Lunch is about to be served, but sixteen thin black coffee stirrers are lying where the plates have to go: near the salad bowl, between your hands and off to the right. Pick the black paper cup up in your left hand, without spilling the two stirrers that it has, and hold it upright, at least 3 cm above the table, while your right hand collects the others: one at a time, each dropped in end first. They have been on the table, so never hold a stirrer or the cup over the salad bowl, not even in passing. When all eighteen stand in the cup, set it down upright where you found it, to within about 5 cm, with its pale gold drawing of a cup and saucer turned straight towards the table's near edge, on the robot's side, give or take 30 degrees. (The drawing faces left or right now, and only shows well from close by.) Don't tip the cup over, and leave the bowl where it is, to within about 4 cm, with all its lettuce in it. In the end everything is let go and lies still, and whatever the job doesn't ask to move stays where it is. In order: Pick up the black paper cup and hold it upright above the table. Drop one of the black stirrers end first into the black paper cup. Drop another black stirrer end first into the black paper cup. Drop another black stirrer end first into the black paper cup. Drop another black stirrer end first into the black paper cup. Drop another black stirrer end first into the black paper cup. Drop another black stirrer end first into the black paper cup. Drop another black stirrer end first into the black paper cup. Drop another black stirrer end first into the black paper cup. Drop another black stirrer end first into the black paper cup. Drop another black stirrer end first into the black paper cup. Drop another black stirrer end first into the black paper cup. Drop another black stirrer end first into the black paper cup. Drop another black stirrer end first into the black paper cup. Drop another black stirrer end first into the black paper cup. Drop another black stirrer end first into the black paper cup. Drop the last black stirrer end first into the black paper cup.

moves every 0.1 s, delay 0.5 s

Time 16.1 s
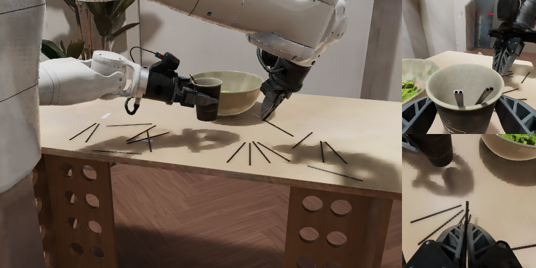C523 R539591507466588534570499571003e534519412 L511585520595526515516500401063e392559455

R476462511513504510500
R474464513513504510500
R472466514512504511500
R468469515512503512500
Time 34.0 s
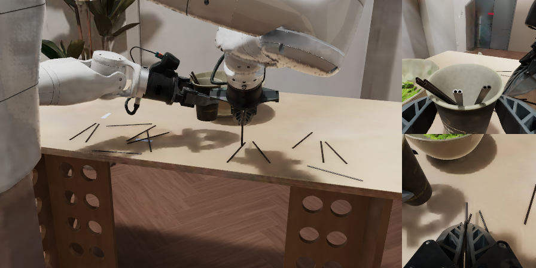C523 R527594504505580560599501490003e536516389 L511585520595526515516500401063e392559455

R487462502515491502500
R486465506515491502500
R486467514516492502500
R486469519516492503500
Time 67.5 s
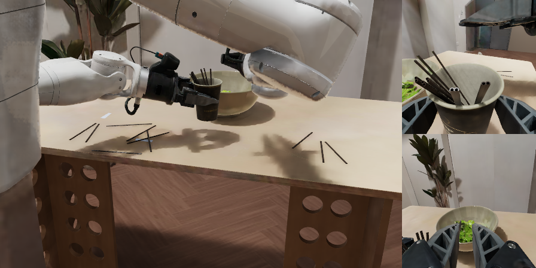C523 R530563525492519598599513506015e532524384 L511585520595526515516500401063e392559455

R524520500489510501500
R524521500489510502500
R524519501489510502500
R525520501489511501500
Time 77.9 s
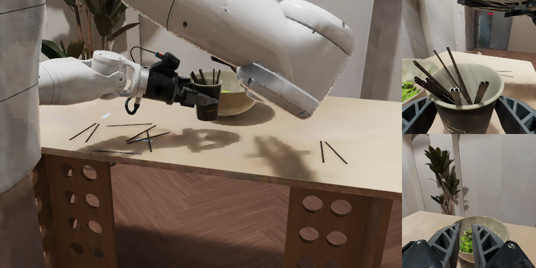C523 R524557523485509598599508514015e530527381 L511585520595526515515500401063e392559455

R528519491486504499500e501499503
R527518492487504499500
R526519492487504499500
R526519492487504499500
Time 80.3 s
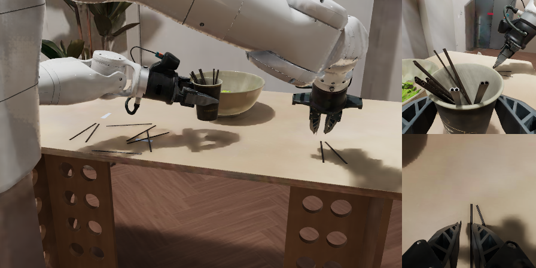C523 R574602503509587548598501481015e533524403 L511585520595526515515500401063e392559455

R499504501
R498502502
R498501501
hold
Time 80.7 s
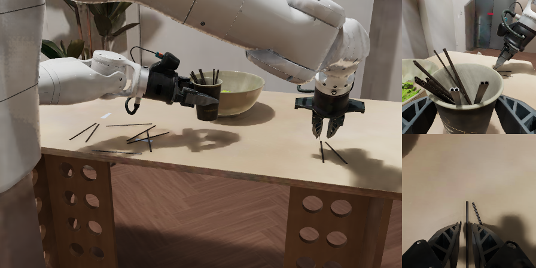C523 R576605502510588547598500480015e533524405 L511585520595526515515500401063e392559455

hold
R498507501
R498514501
R498514500
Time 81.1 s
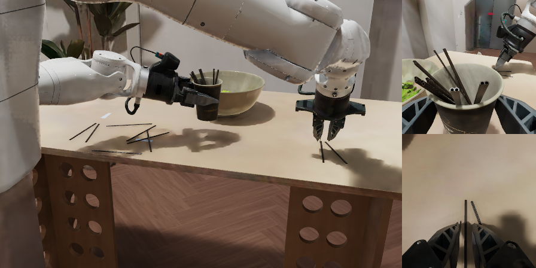C523 R576606502509588546598500479015e532525406 L511585520595526515515500401063e392559455

R498511500
R498505500500499500490
R498502500500499500490
R499502499
R500502498
R500502498
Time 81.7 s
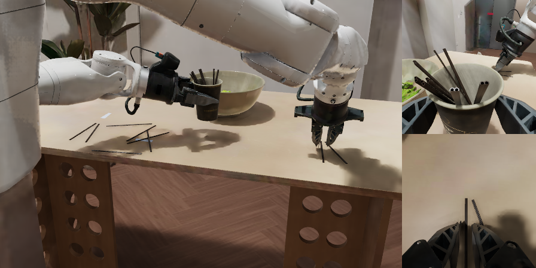C523 R576610503510588546598500480015e532526407 L511585520595526515515500401063e392559455

R500502498
R500492498
R500482499
R491464505508501498500
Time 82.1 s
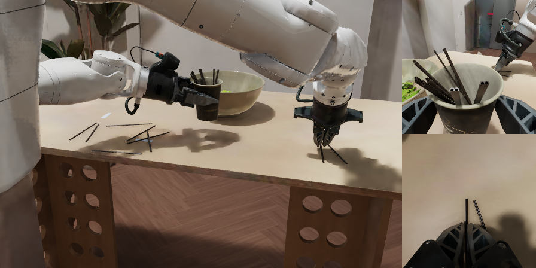C523 R575610503509588547598500480003e532526407 L511585520595526515515500401063e392559455

R481452509517501496500
R485473500510499497500
R495498492
R500501497
R500497501
R501497501
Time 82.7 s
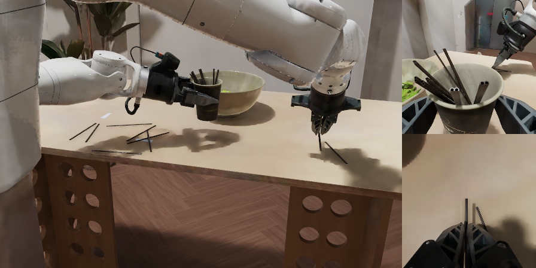C523 R573600505511584554598500479003e533524402 L511585520595526515515500401063e392559455

R501498501
R501498501
hold
hold
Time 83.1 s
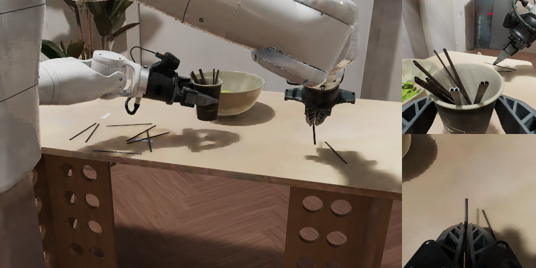C523 R570597504512581557598500480003e534523395 L511585520595526515515500401063e392559455

hold
hold
R485484509507497500500
R470469517514494501500
R462465517515492500500
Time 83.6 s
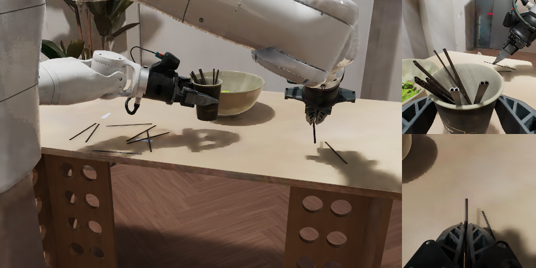C523 R570596504512581557598500480003e534522394 L511585520595526515515500401063e392559455

R462468515514492500500
R461467516515492500500
R462467516515492500500
R461467515515492500500
R460466514515492501500
R459466511515492501500
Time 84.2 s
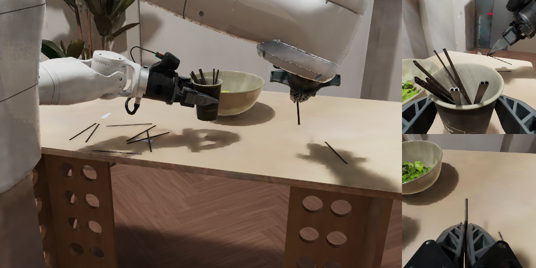C523 R559583512506568573599503488003e535519389 L511585520595526515515500401063e392559455

R458466509515492501500e497503492
R455468503515492500500e497502491
R452470498516492501500
R458482498512493501500
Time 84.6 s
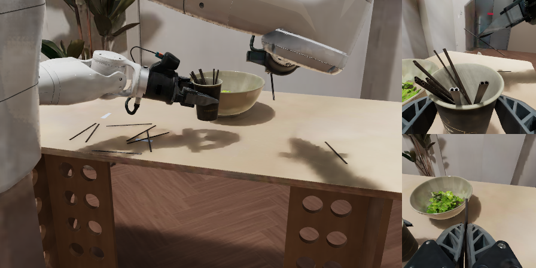C523 R543567520498549587600505500003e535516385 L511585520595526515515500401063e392559455

R465490502510495501500
R468493508510496501500
R467496512509495501500
R474507511508496501500
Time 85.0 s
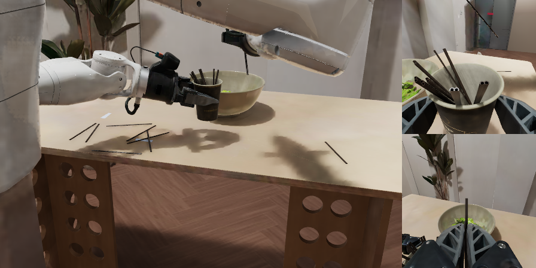C523 R526551524487526596599503512003e534517382 L511585520595526515515500401063e392559455

R480518508507497502500
R490527503503498502500
R497526500
R501521498
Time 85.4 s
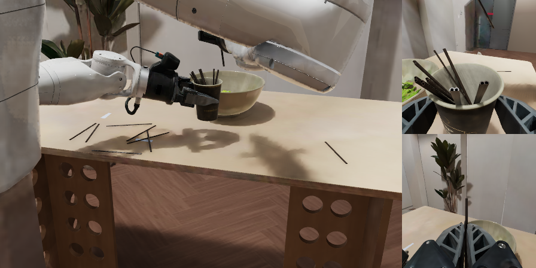C523 R513546525480512597598500520003e532522382 L511585520595526515515500401063e392559455

R499514498
R499513498
R499512498
R499513498
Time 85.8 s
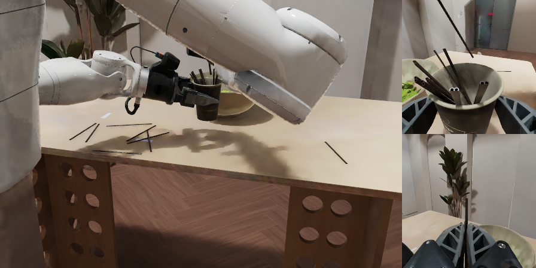C523 R507552528477504597597500523003e528531385 L511585520595526515515500401063e392559455

R499511499
R499511499
R499508499
R498501499500500500513
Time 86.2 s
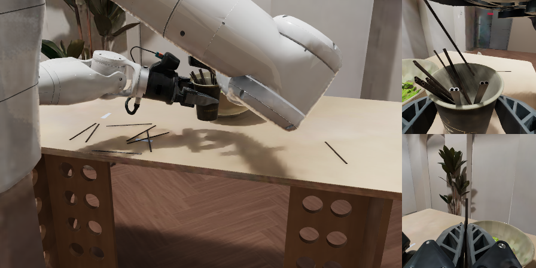C523 R508557527477503597597500523003e527533385 L511585520595526515515500401063e392559455

R497496499500500500513
R498497499500499500508
Re497503499
Re497504499
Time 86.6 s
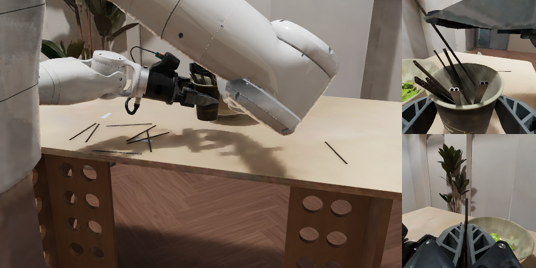C523 R508561527477504597597500523003e526534385 L511585520595526515515500401063e392559455

R498502500
R498502500
R498502500
R498501500
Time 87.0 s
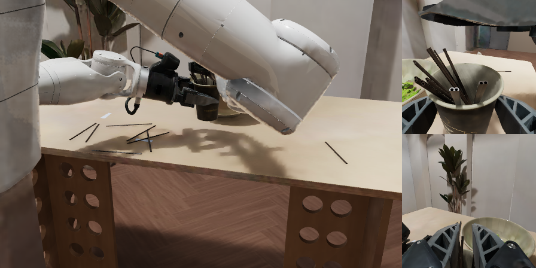C523 R508560527476503597597500524015e526534385 L511585520595526515515500401063e392559455

hold
hold
hold
R513498496496501499500
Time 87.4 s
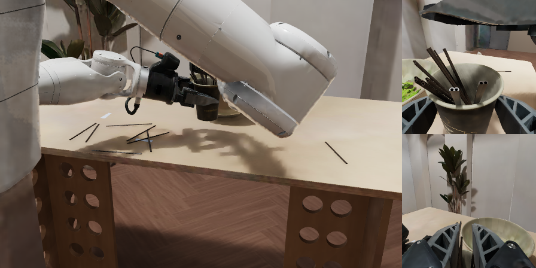C523 R508560527476503597597500524015e526534385 L511585520595526515515500401063e392559455

R527495492491502499500
R536493491490503498500
R536496490490503497500
R535503490489503497500
R534507491489503497500
R534511491489503498500
R534512492489503498500
R534513492490503498500
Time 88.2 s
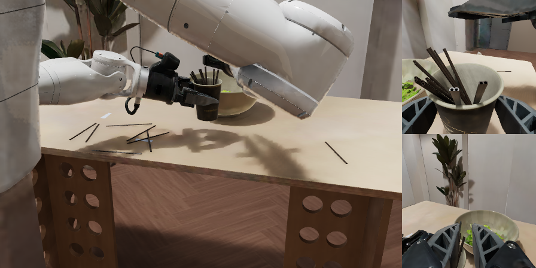C523 R518560524479515597598502521015e530527383 L511585520595526515515500401063e392559455

R532513493490503498500
R531517493490503498500
R531515494491503498500
R531517494490503498500
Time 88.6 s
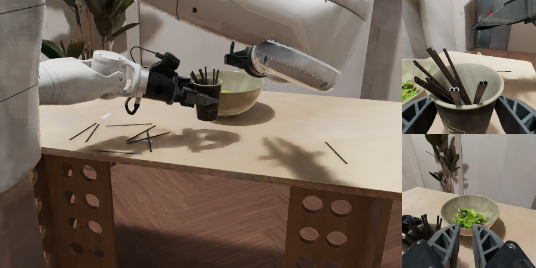C523 R530564520483532593599503517015e533520382 L511585520595526515515500401063e392559455

R530516494490503498500
R529515495491503499500
R529516495491503499500
R529517495491504499500
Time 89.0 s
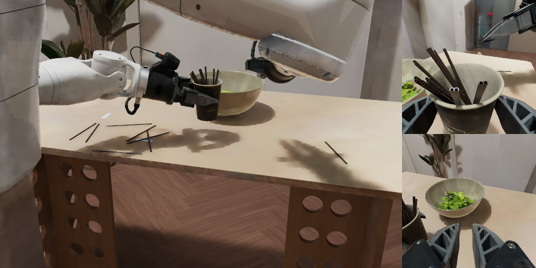C523 R543571516487546588599503513015e534518383 L511585520595526515515500401063e392559455

R529516496491504499500
R528516496491503499500
R528515497492503499500
R528516497492503499500
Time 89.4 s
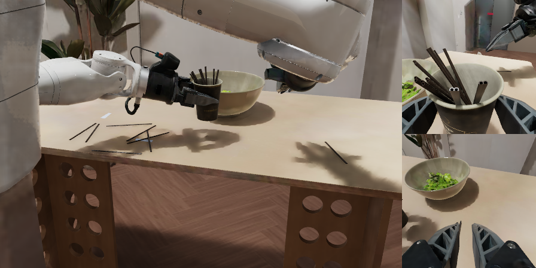C523 R554580513491560580600503509015e534519387 L511585520595526515515500401063e392559455

R527518496491503499500
R516508500496502499500
R512507502497501499500
R514513498495501499500
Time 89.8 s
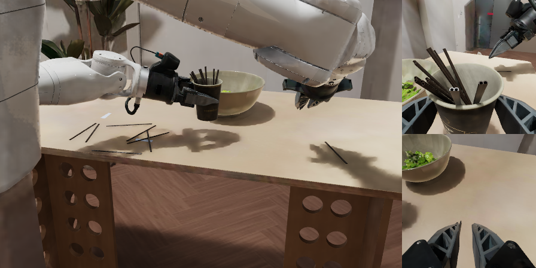C523 R565589509496571570600502504015e534522394 L511585520595526515515500401063e392559455

R514514499495502500500
R509506502
R505505502
R504508500499500499500
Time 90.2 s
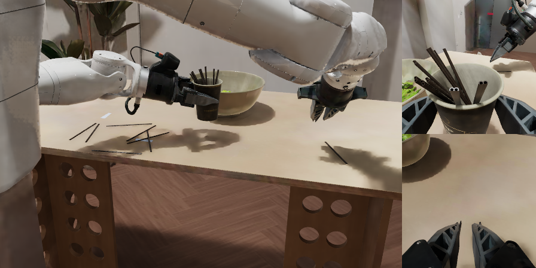C523 R574595507499578562600501501015e534523401 L511585520595526515515500401063e392559455

R503510499
R502507501
R503506500500501500500
R503507500
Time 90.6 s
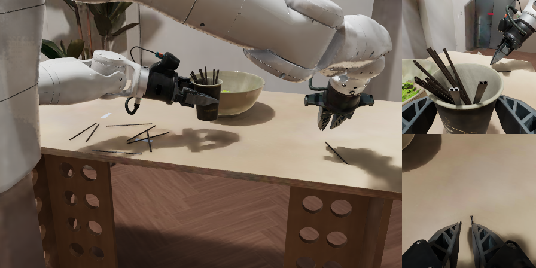C523 R578600506500581558600501500015e533524407 L511585520595526515515500401063e392559455

R503507500499501500500
R503506500
R501502501
hold
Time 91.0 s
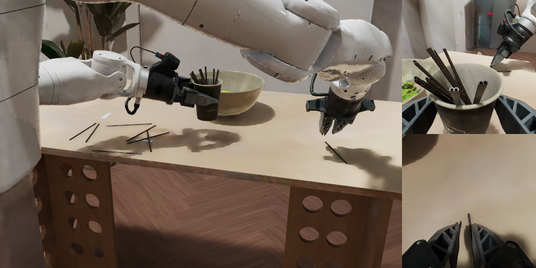C523 R579604506500582557600500500015e532525409 L511585520595526515515500401063e392559455

hold
hold
R501506501
R501512501
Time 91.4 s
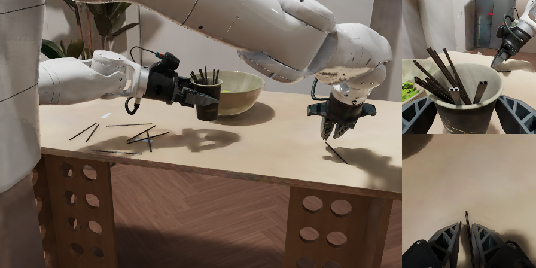C523 R580606506501583556600500499015e531526411 L511585520595526515515500401063e392559455

R499512500
R499509500
R500504500500500500490
R500502500499500500490
R500502499
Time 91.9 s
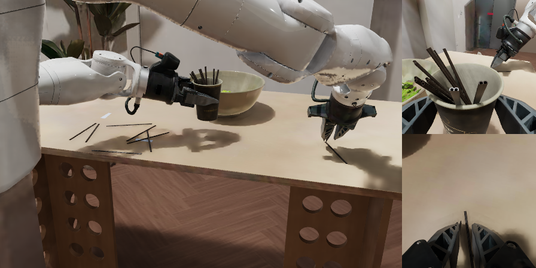C523 R581608506501583556600500498015e531526412 L511585520595526515515500401063e392559455

R500502499
R500502499
R500502499
R500492499
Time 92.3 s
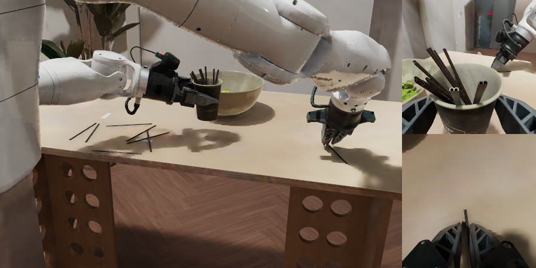C523 R581610506501582557600500499006e530527414 L511585520595526515515500401063e392559455

R500482499
R491464502509500499500
R482453504517501499500
R487475494510499499500
